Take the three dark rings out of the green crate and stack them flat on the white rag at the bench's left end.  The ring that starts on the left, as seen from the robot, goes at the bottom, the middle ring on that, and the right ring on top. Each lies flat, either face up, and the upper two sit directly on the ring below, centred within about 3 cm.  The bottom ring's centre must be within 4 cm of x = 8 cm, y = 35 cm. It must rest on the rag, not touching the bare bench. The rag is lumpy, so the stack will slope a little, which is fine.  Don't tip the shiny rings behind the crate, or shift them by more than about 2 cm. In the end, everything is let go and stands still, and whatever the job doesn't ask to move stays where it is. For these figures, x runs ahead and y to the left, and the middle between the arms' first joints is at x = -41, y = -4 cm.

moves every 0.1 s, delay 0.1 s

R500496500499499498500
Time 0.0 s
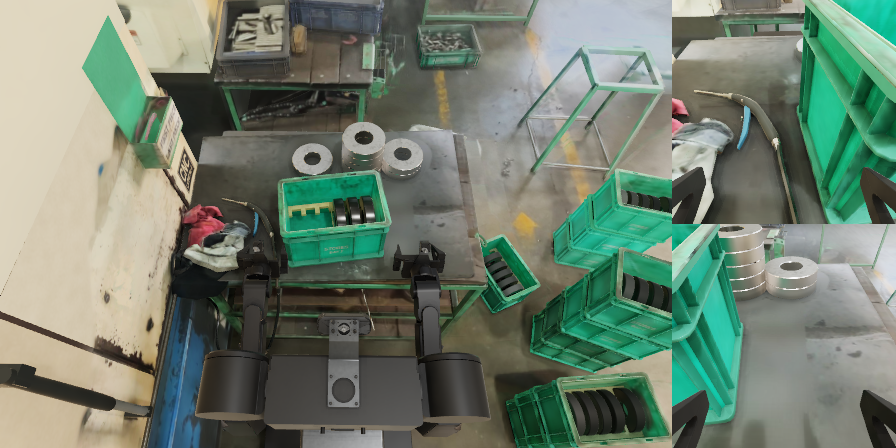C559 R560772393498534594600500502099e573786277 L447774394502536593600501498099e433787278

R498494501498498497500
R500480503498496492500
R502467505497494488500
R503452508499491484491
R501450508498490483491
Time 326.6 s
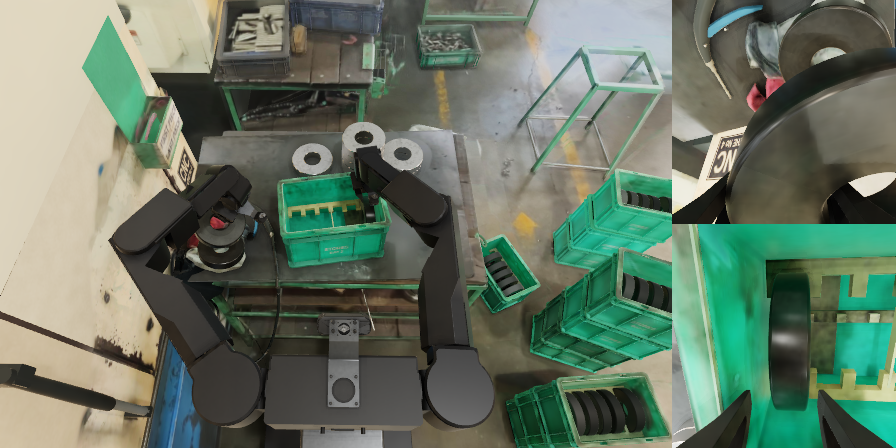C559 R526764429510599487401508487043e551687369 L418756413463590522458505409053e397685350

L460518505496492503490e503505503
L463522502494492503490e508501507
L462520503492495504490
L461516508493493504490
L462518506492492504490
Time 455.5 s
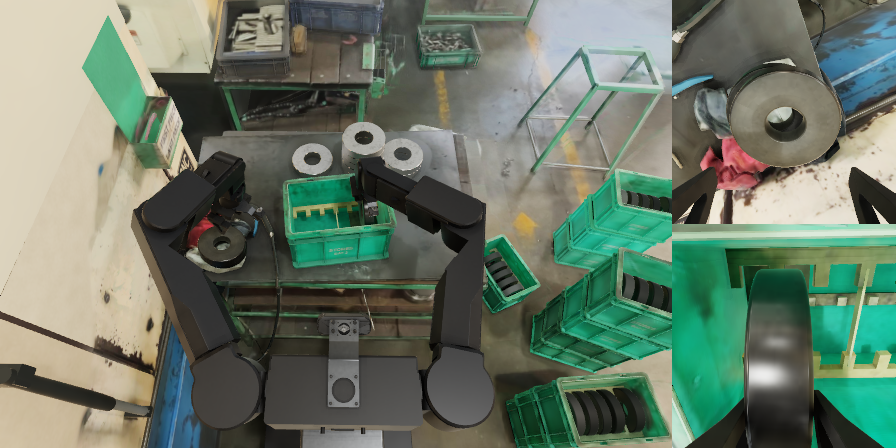C559 R523761425499600505401500489037e568687368 L420761405481597485463479410084e412675358

R501501501497500499500e493498501
R501502503492500498500e479494502
R501499506491501497500e474493502
R502496508497502497500e484495501
R502496505
R502496501
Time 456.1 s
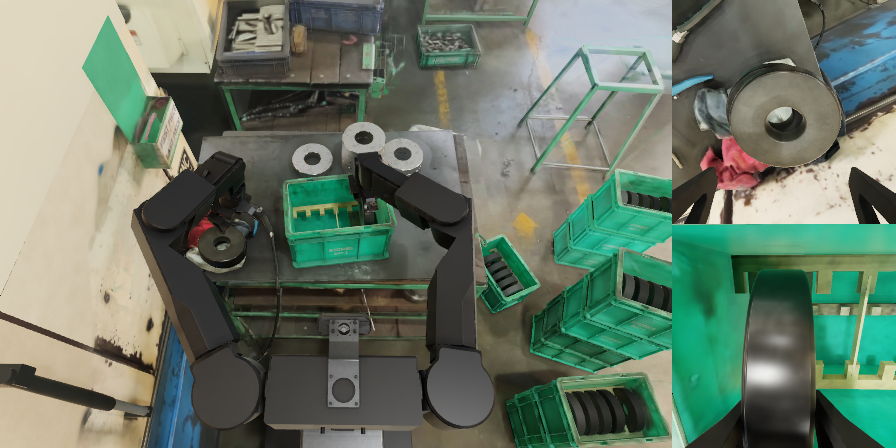C559 R523762426503600495401503488037e561686369 L420761405481597485463479410084e412675358

R502497501
R502497501
R502497501
R502497501
R502498501
R502498501
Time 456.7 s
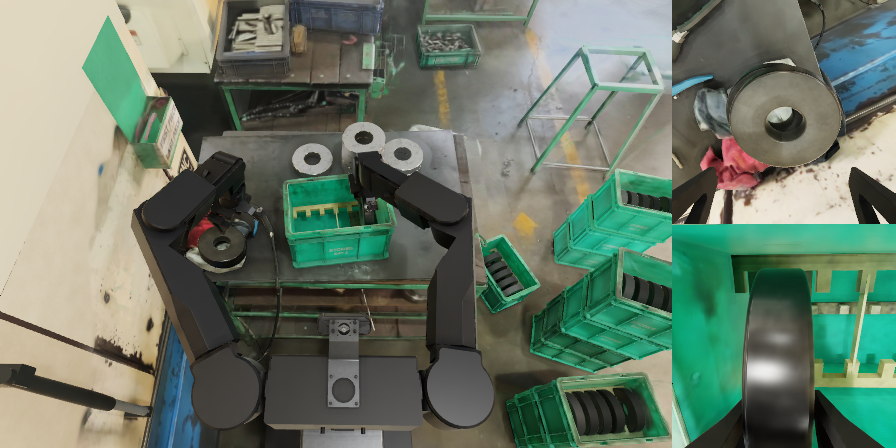C559 R523762426503600495401502488037e561685369 L420761405481597485463479410084e412675358

hold
hold
R500500500500500501463
R500500500500500501463
R499501499500499500470
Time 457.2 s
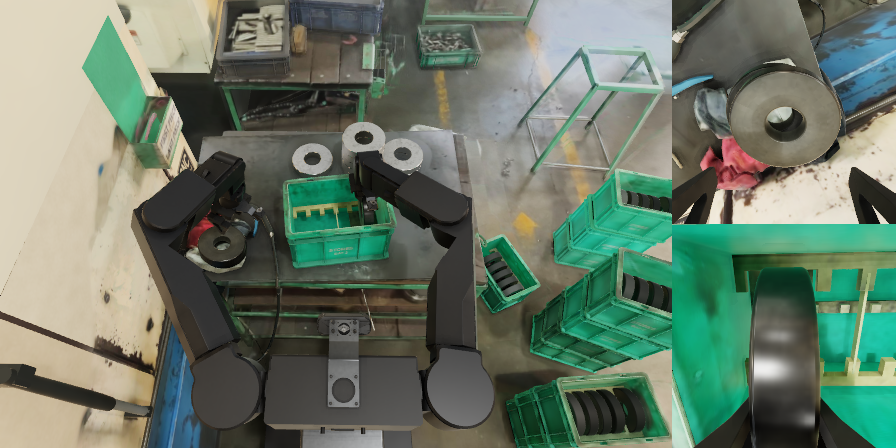C559 R523761426503600495401502489031e561685368 L420761405481597485463479410084e412675358

R499501499500499500470
R499500499500499500470
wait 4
R499496502501500500490e499497500
R499488506502500501490e498491499
R499483508503501501490e498488498
R501485508503501500490e499490499
R502485507503502500490
R503485508503502500490
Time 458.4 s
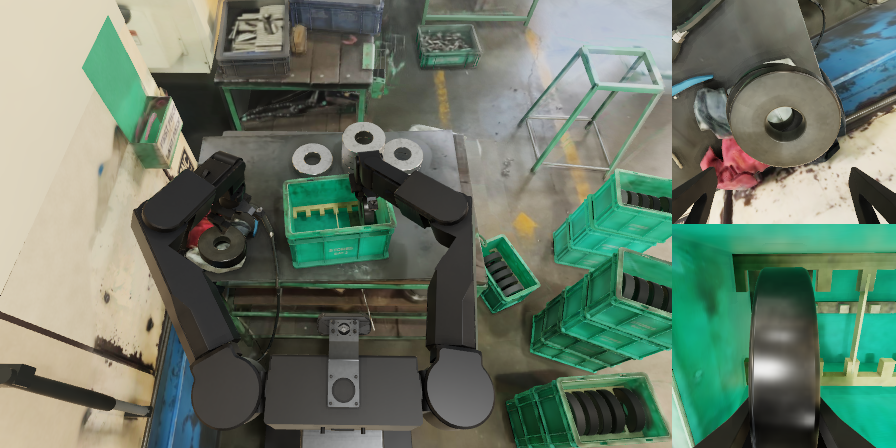C559 R523761426502600495401502488031e561684368 L420761405481597485463479410084e412675358

R502485507503502500490
R501485507503502500490
R501485507503501500490
R501486507503501500490
R501486507
R500486507
R501487506
R501487507
R500487506
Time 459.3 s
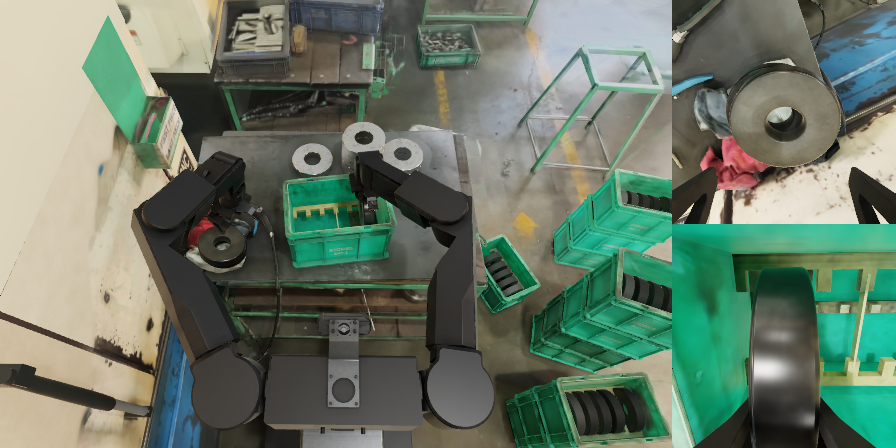C559 R523761426502600496401502489031e561684368 L420761405481597485463479410084e412675358

R500487506
R500487507
R499487506
R500487507
R500487507
R500487507
R500487507
R501487507
R500487507
R500487507
R500487507
R501487507
R500487507
R500487507
R500487507
R501487507
R499485506e501494499
R495481504502500502490e502494499
R493479505e503495499
R491480504501499503490e502495499
R492484505502500504490
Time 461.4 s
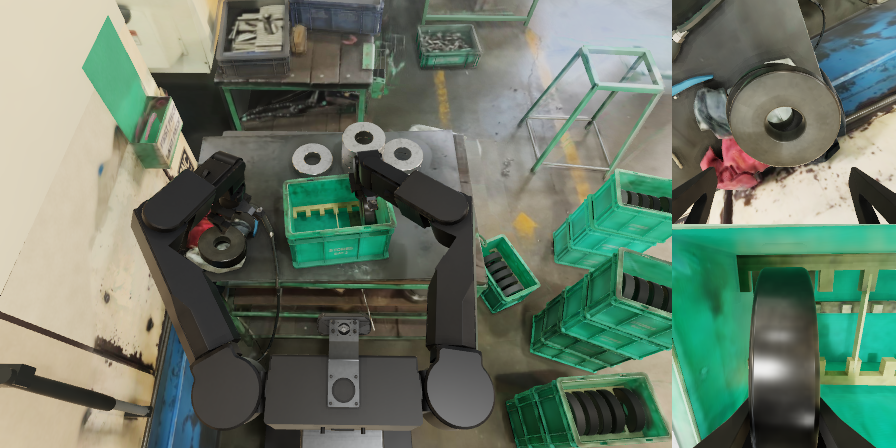C559 R523760426504600496401503488031e561684368 L420761405481597485463479410084e412675358

R495487505502500503490
R495487505502500503490
R496487505502500502490
R496487505502500502490
R495487505502500503490
R495487505502500503490
R496488505502500502490
R496487505502500503490
R495487505502500503490
R496488505502500502490
R495487505502500502490
R495487505502500503490
R494484505502502504490e503496499
R492477503501505505490e505496499
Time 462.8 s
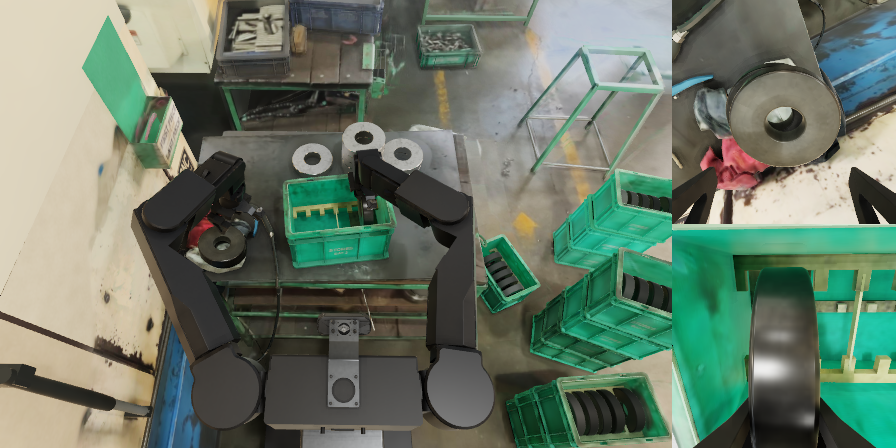C559 R522759426503600496401503489031e562684368 L420761405481597485463479410084e412675358

R491475502500505506490e506497499
R492481503501502506490e505497499
R495487504501501504490
R499489504
R499489504
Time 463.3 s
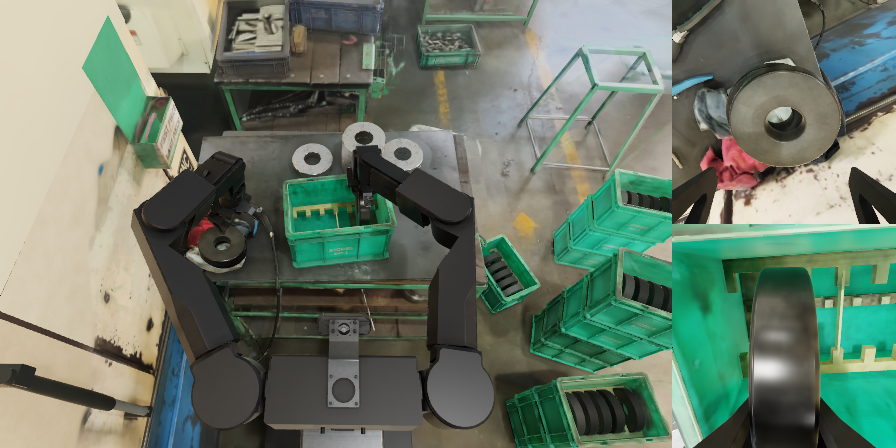C559 R520755426500600495400499493031e562683368 L420761405481597485463479410084e412675358

R499489504
R499490504
R499490504
R499490504
R499489504
R499490504
R499490504
R499490504
R499490504
R499490504
R498486505501506500490e496497500
R495480506499516496490e482497501
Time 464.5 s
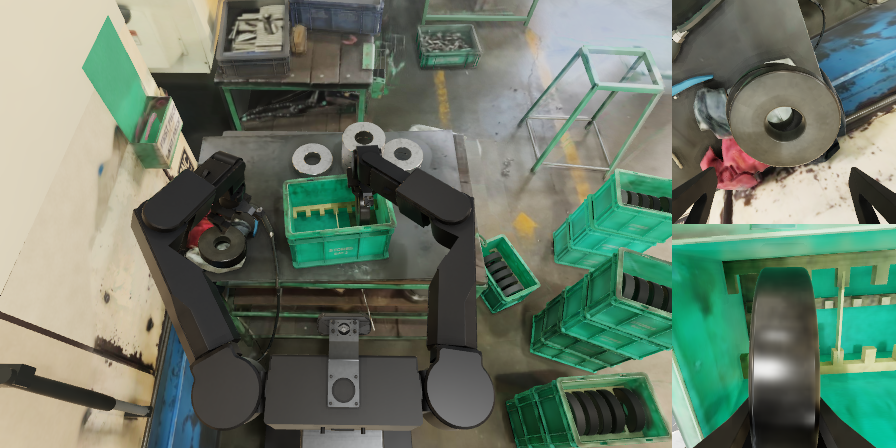C559 R521755425500600494400500495031e562683368 L420761405481597485463479410084e412675358

R491478507500518496490e476497501
R483482509502509501490e482497501
R482487504502500503490
R488491501501499503490
R494492502
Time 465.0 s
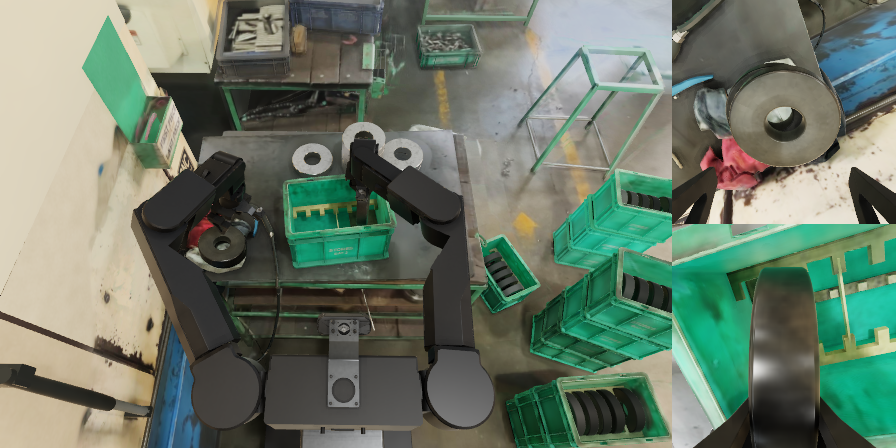C559 R520751427505600492401506513031e557683369 L420761405481597485463479410084e412675358

R496493502
R496493502
R496493502
R496493502
R496493502
R496493502
R496493502
R496493502
R497493502
R497493502
R497488501500505503490e502498500
R498479499500515504490e506497499
R498476499501517505490e508497499
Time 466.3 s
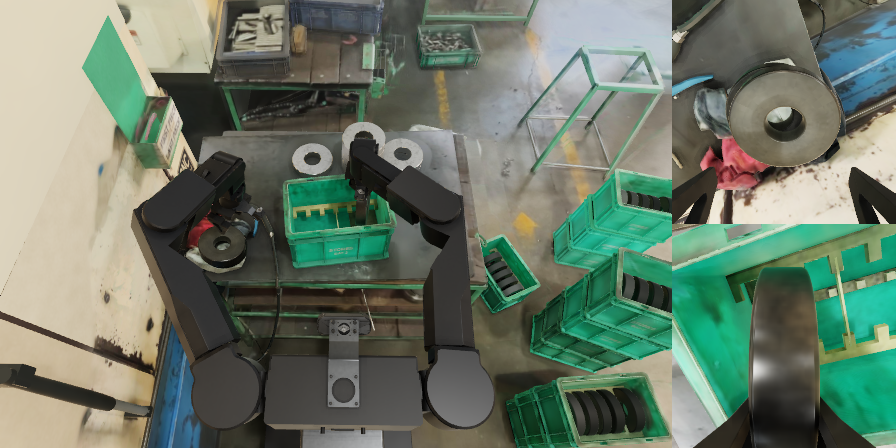C559 R521750426505600492402506520031e557683369 L420761405481597485463479410084e412675358

R496483502502508505490e506497499
R495489501501501504490
R497492501
R497492501
R497492501
R497492501
R497492501
R497492501
R497492501
R497492501
R497492501
R497492501
R497492501
R497492501
R496487499502502503490e507497499
R495478495505507504490e516497498
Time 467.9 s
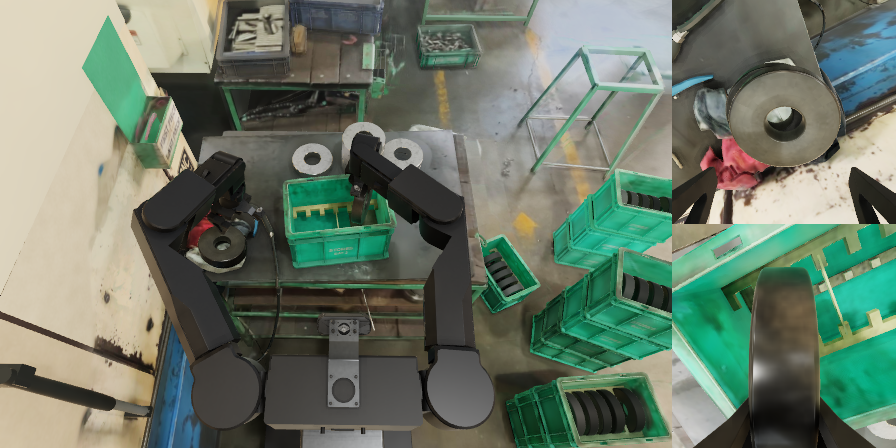C559 R520747426501600492406504533031e558683369 L420761405481597485463479410084e412675358

R494474494507506505490e519497498
R495481496504501505490e515497498
R495488499502498503490
R496489501502499502490
R497490502502499502490
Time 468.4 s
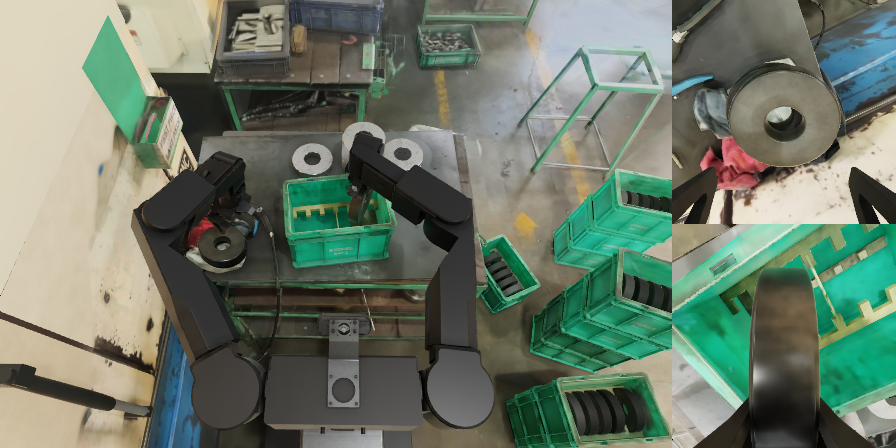C559 R520743424499600497408500540031e562683368 L420761405481597485463479410084e412675358

R497490502502499502490
R497490502502499503490
R497490502501499503490
R497490502501499503490
R498490502
R498490502
R498490502
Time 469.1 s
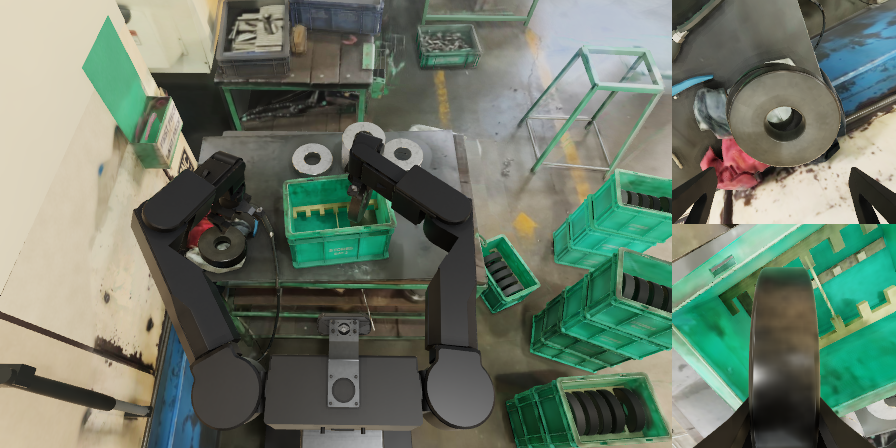C559 R519742424498600497408500540031e562683368 L420761405481597485463479410084e412675358

R498490502
R498490502
R498490502
R498485499503502504490e509497499
R498473495504507508490e520497497
R499468493505507510490e525498496
R497476496504502508490e518498497
R496486499503498504490
R495489500502498502490
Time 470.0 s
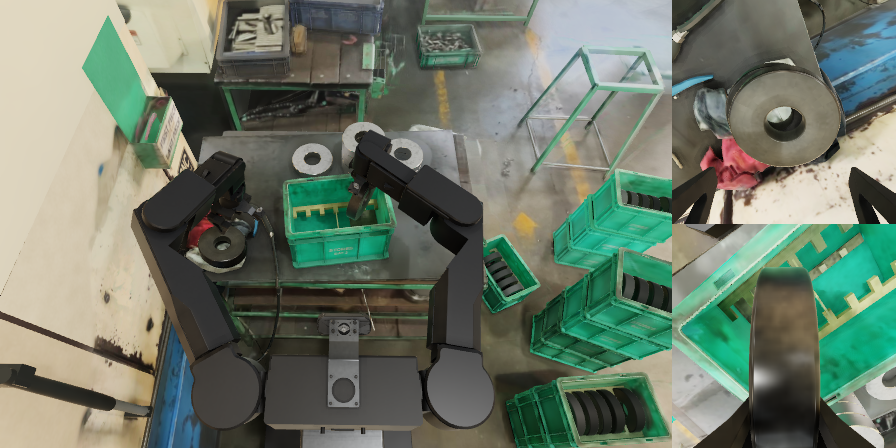C559 R520737422492600500413493549031e568683367 L420761405481597485463479410084e412675358

R495489500502498502490
R495489500502498502490
R495489500502498502490
R495489500502498502490
R495489500502498502490
R495489500502498502490
R495489500502498502490
R495489500502498502490
R495489500502498502490
R495490500502498502490
R495489500502498502490
R496484497503495504490e511498498
R498474490506491507490e526498495
R500470488507491508490e532498493
R499476492506494506490e522498495
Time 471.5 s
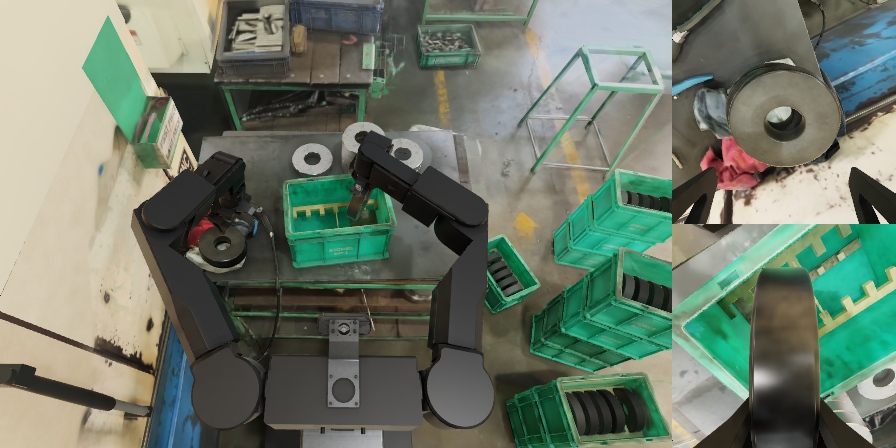C559 R521734420489599502411489544031e571683367 L420761405481597485463479410084e412675358

R497484498504496504490
R493485499503497504490e505498498
R492482500503497505490
R494483500503498504490
R495485501503498503490
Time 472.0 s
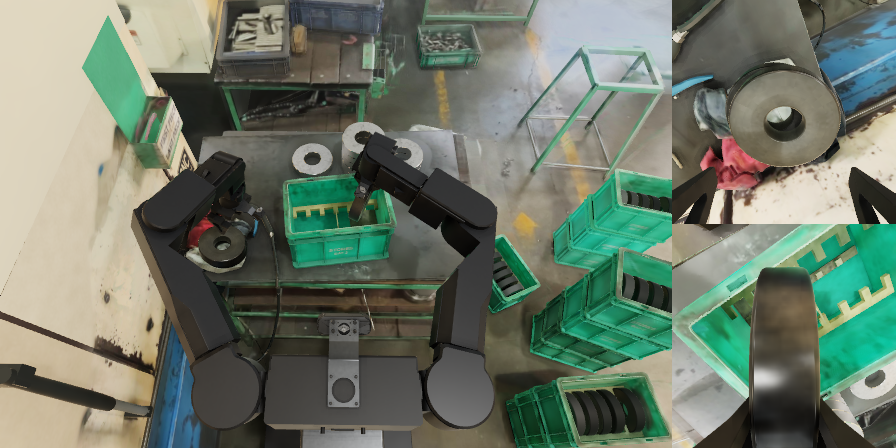C559 R521733418488599504410487542031e575684366 L420761405481597485463479410084e412675358

R495485501503498503490
R495485501503498504490
R495484501503498503490
R495485501503498503490
R495485501503498503490
R495485501503498503490
R495485501503498503490
R495484501503498504490
R495485501503498503490
R496481498504497505490e509497497
R498475494506495507490e518498495
R499472491506494508490e522498493
R498476494505495506490e516498495
R496482497503497504490
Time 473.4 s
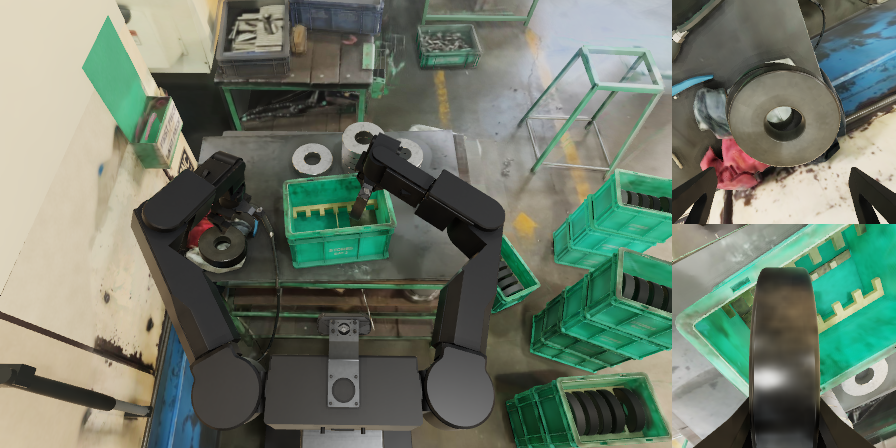C559 R522730416484599506409483539031e579684365 L420761405481597485463479410084e412675358

R494484499503498504490
R494484500504498504490
R494484500504497504490
R494484500503497504490
R495485500503498503490
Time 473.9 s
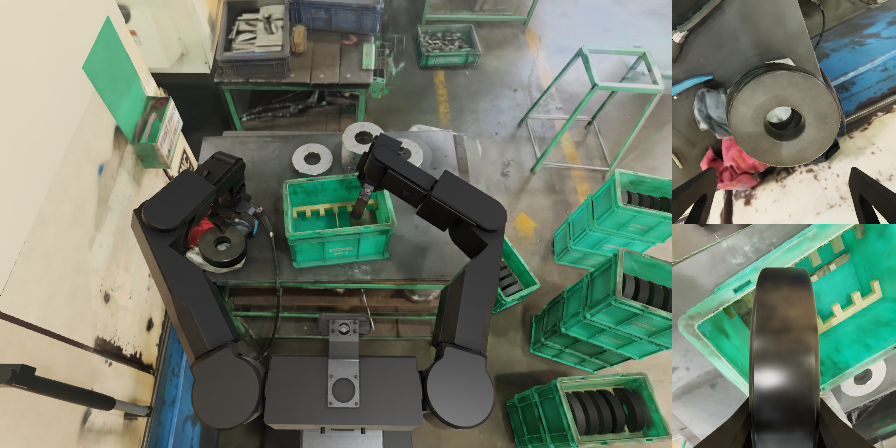C559 R522730416484598506409482538031e580684364 L420761405481597485463479410084e412675358

R495485501504498503490
R495485501504498503490
R495485500503498503490
R495485500503498503490
R495485501504498503490
R495485501504498503490
R495485500503497503490
R495485500503497503490
R495485501503498503490
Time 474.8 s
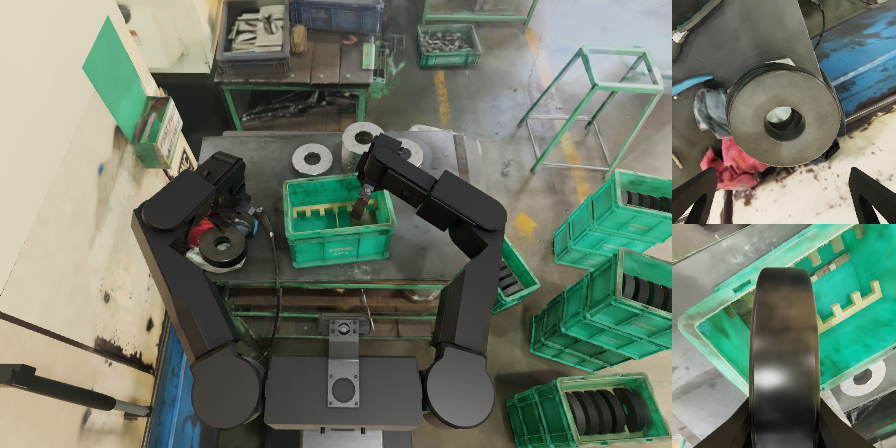C559 R522730416484598506409482538031e580684364 L420761405481597485463479410084e412675358

R497482496505496504490e510498497
R500478487508492505490e522499492
R501475482509490505490e527499490
R499478487507493505490e519499493
R495482496505496504490
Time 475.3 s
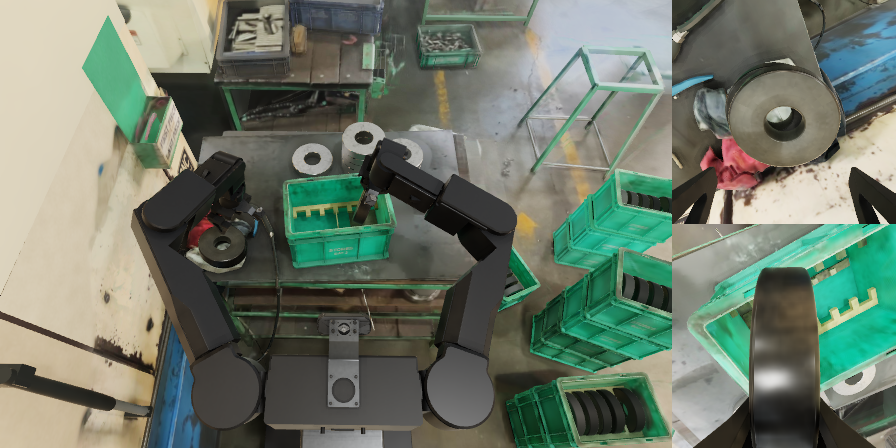C559 R524728412482598509407480531031e585684363 L420761405481597485463479410084e412675358

R493483499504497504490
R493483500503497504490
R493482500504497504490
R494482500504498504490
R494483500503498504490
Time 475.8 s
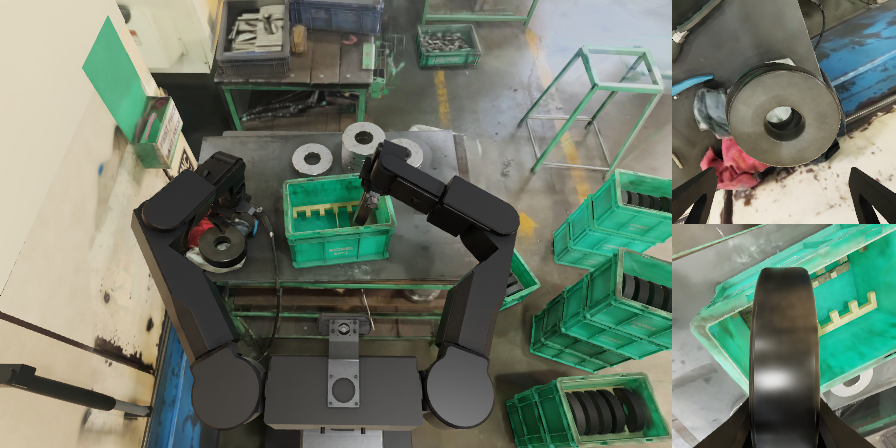C559 R524728411482598510407480530031e586684362 L420761405481597485463479410084e412675358

R494483500504498504490
R494483500504498504490
R493483500503497504490
R493483500503497504490
R494483500504498504490
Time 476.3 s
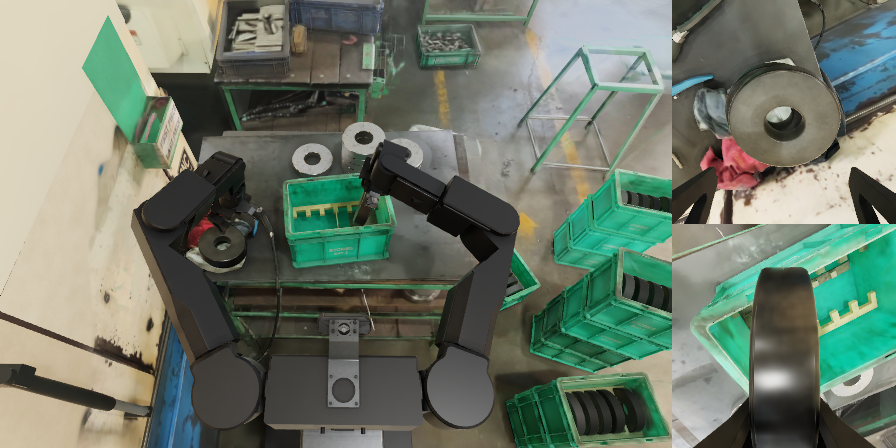C559 R524728411482598510407480529031e586684362 L420761405481597485463479410084e412675358

R494483501504498504490
R493483500503498504490
R494483500503498504490
R493482500504495504490e504498498
R491481501504487505490e506498497
R491481501505480505490e509499496
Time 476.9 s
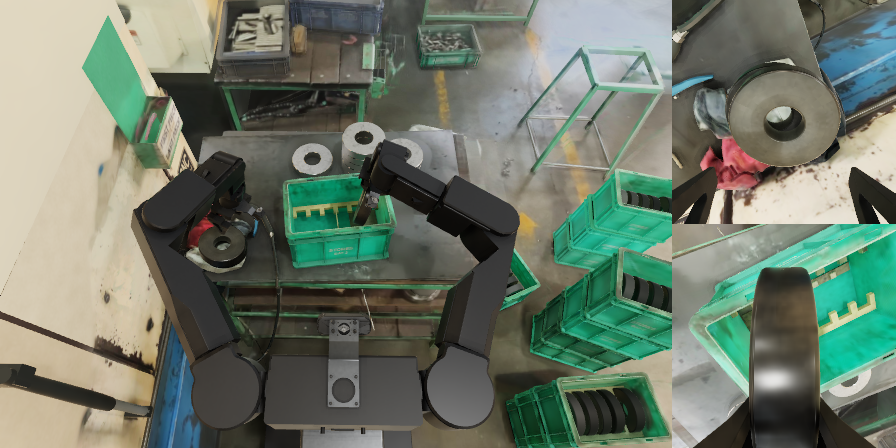C559 R523728411482598510405480525031e586684362 L420761405481597485463479410084e412675358

R494481501505478504490e511499495
R498482501504481504490e512499495
R501483502504488504490e510499495
R502484503504496504490e508499496
R501484503503500504490
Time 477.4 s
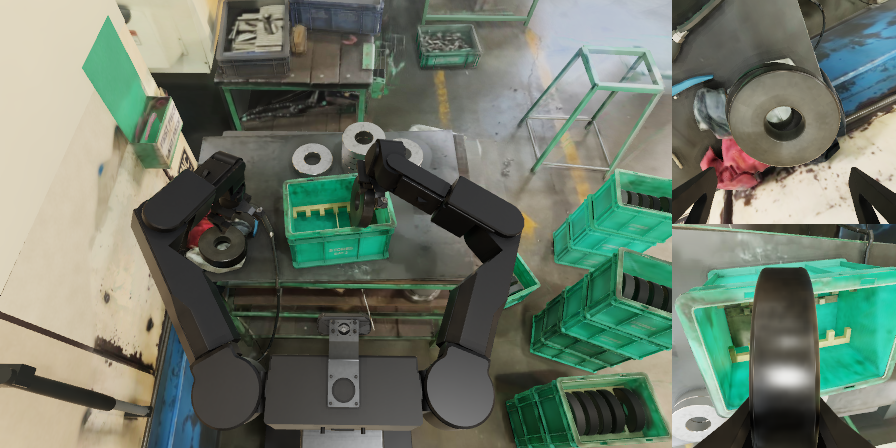C559 R520726410478598504402479494031e588684361 L420761405481597485463479410084e412675358

R499484502503500504490
R498484502503499504490
R498484502503499504490
R498484502503499504490
R498484502503499504490
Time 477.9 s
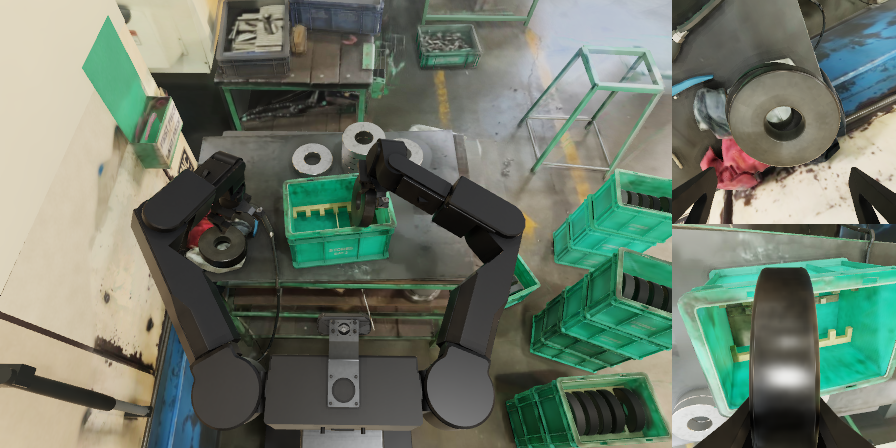C559 R521726410478598504402479494031e589684361 L420761405481597485463479410084e412675358

R498484502503499504490
R499484502503500504490
R498484502503500504490
R498484502503499504490
R498484502503499504490
R498484502503499504490
R498484502503499504490
R498484500503497504490e506499497
R499484495502490506490e511499495
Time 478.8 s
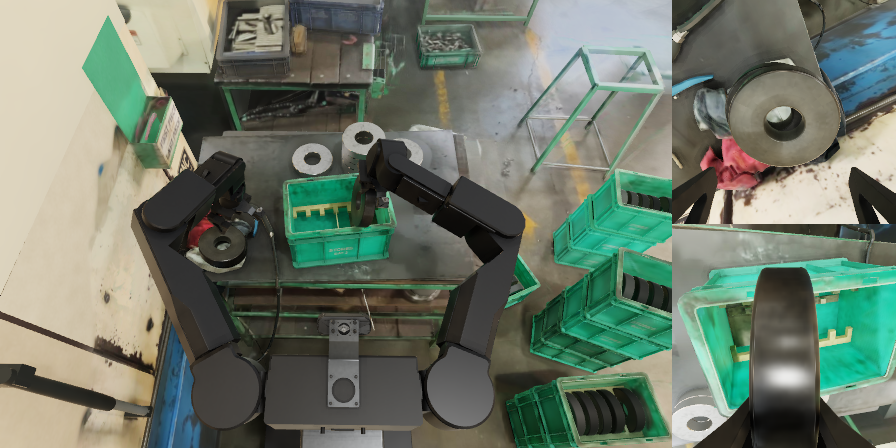C559 R521726410478598504403479493031e590684361 L420761405481597485463479410084e412675358

R500484488501483507490e518499492
R502484483501481508490e522500489
R500483482503481508490e521500490
R499484486503486507490e515500492
R497485493503494505490e508500496
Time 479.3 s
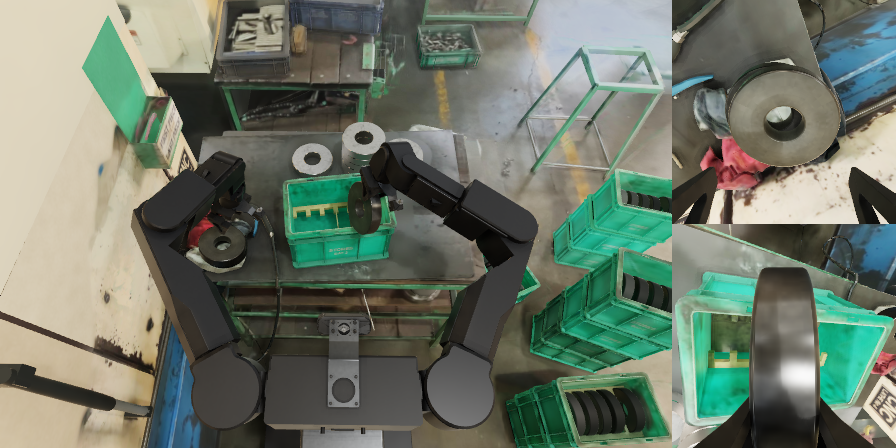C559 R522726404472596496409472468031e595684358 L420761405481597485463479410084e412675358

R497485498503498504490
R497485499503499504490
R497485499503498504490
R497485499503498504490
R497485499503498504490
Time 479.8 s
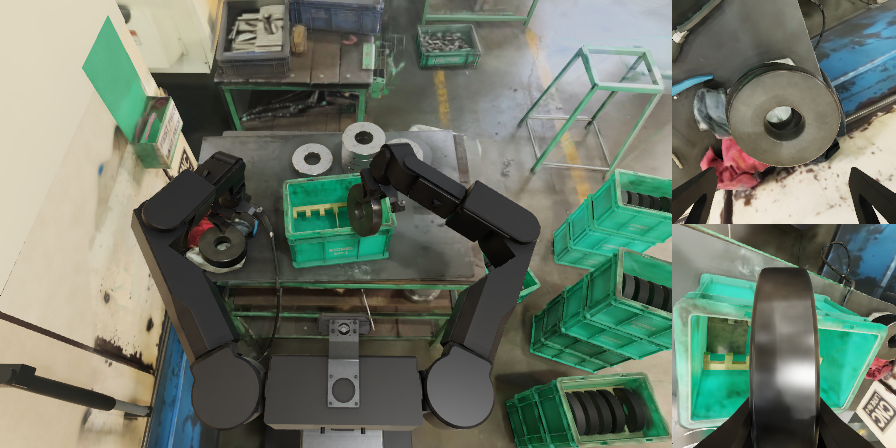C559 R522726403472596495410472466031e596684358 L420761405481597485463479410084e412675358

R497485499503499504490
R497485499502499504490
R497485499503498504490
R497485500503498504490
R497485499503498504490
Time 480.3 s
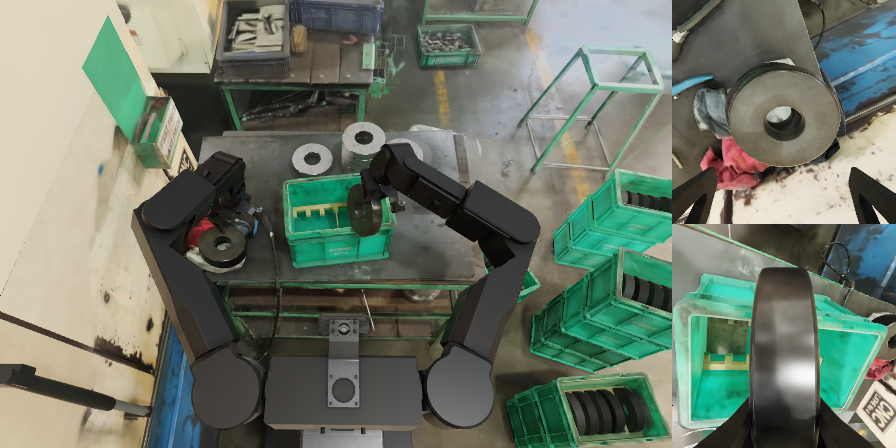C559 R522726403472596495410472466031e596684357 L420761405481597485463479410084e412675358

R497485500503499504490
R497485500503499504490
R496485499503498504490
R498486489500497506490e509500495
R501488470495495507490e518501490
R503489463493494507490e521502488
R501488474497494505490e515502491
R497488492502497504490
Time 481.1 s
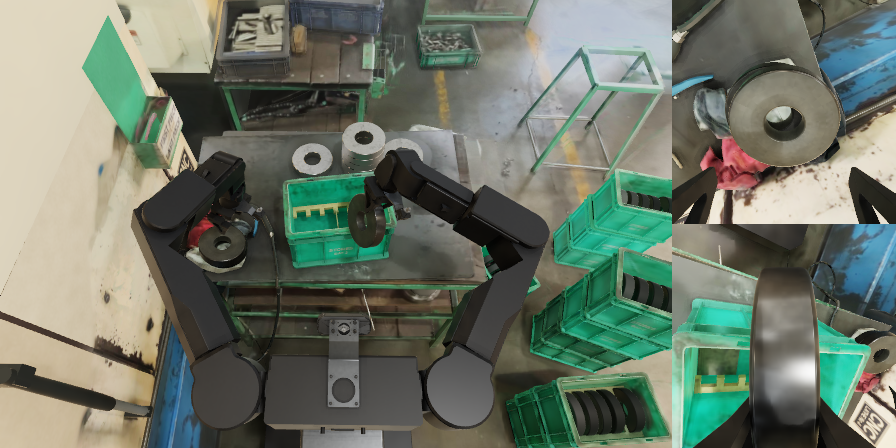C559 R523726394469594485412466466031e600684355 L420761405481597485463479410084e412674358

R496487502503500505490
R497487501502499505490
R497487501502499504490
R497487501502499504490
R497487501502499505490
R497487501502499505490
R497487501502499504490
R497487501502499504490
R497487501502499505490
R497487501502499505490
R497487501502500504490
R497487501502500504490
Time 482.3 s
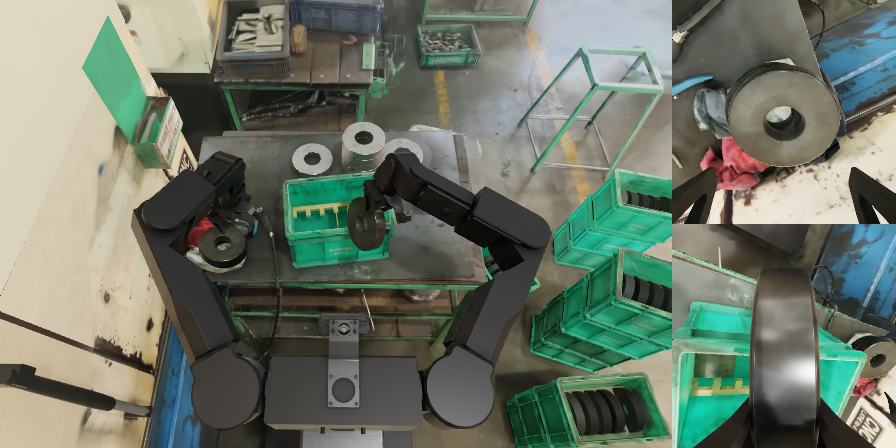C559 R523726393469594486413466465031e601684355 L420761405481597485463479410084e412674358

R497487501502499505490
R497487501502498505490
R491489492500498506490e502502499
R483491477495497508490e501502499
R480492468493495508490e501502500
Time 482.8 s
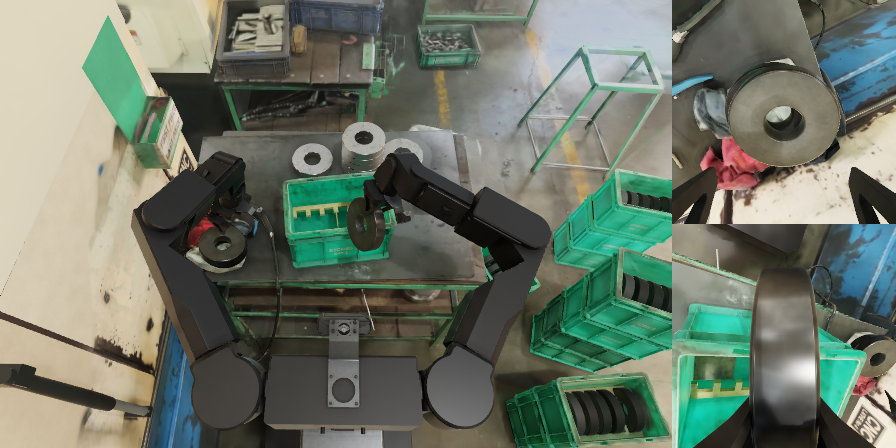C559 R522726392466593485413463468031e601684355 L420761405481597485463479410084e412674358

R486492476497494505490e501502500
R491491489500495504490
R495489499501498504490
R495489501502499504490
R495489500501499504490
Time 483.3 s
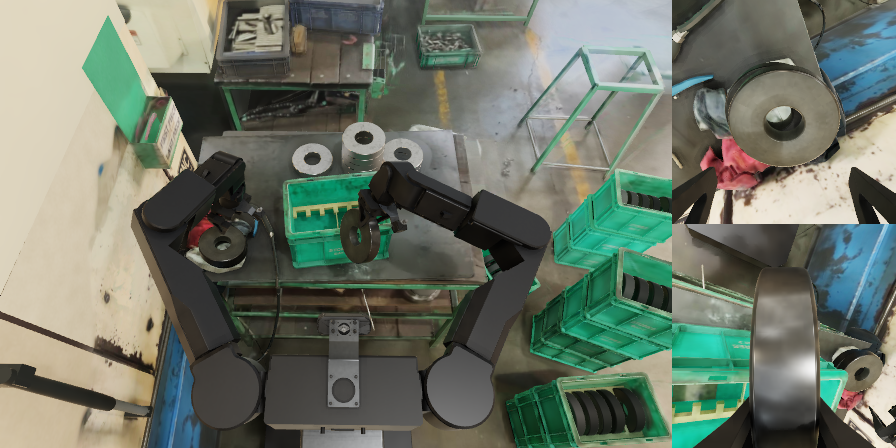C559 R519727385465591479415460466031e601684355 L420761405481597485463479410084e412674358

R495488500501499504490
R495488500501499505490
R495488500501498505490
R495488500501498505490
R495488500501499504490
